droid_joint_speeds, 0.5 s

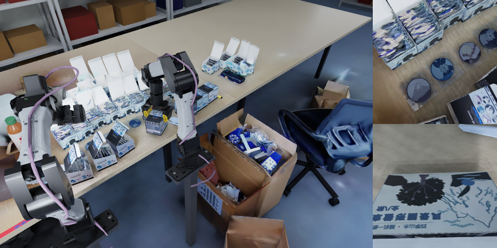R joints -10 98 66 -64 -6 49, 271 -261 63, -8 11 -99, -86 -51 1, 73. L joints -18 65 70 -52 10 7, 285 106 259, 58 -38 -72, -51 -86 5, 93. Camera -511 230 836, 57 -49 -66, -65 -76 -1

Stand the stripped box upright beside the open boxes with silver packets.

[0.41, -0.08, -0.13, 0.17, -0.03, 1.10, 0.26, 0.00, 0.00, 0.00, 0.00, 0.00, 0.00, 0.00]
